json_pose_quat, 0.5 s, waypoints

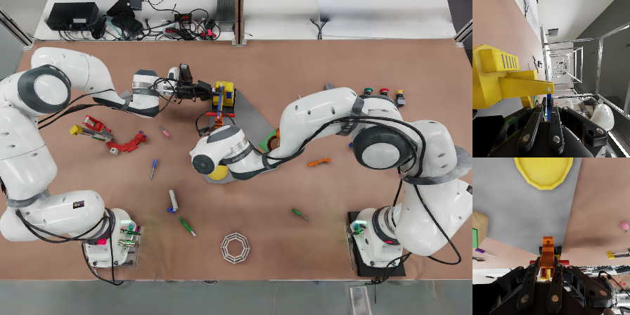R 391 99 131, 71 -6 -71, 8 100 -1, 30. L 530 98 177, -7 -100 -2, -8 -1 100, 9. Camera -83 20 1058, 34 0 -94, 0 -100 0
{"right": {"position": [0.391, 0.099, 0.131], "rotation": [0.383, 0.037, 0.923, -0.019], "gripper": 0.030}, "left": {"position": [0.530, 0.098, 0.177], "rotation": [0.701, 0.711, -0.052, 0.003], "gripper": 0.009}}

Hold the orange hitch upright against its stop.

{"right": {"position": [0.393, 0.099, 0.129], "rotation": [0.387, 0.036, 0.921, -0.017], "gripper": 0.000}, "left": {"position": [0.530, 0.098, 0.174], "rotation": [0.706, 0.704, -0.080, 0.026], "gripper": 0.000}}
